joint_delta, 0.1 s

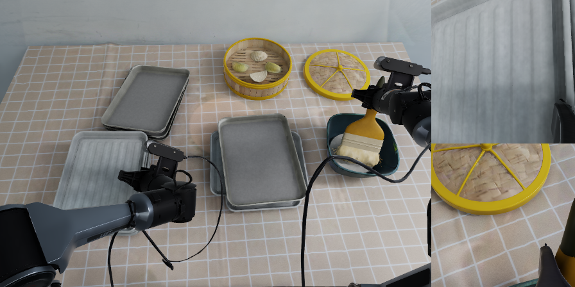R joints -12 99 -69 -14 20 17, 461 -421 148, 66 -23 -71, -33 -95 1, 29. L joints -55 100 -54 52 69 -73, 283 170 82, 52 51 -68, -2 -79 -61, 6. Camera -3 -2 727, 50 -1 -86, -2 -100 0

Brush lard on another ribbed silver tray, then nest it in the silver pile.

R502461405542608455471 L501513511507481479494
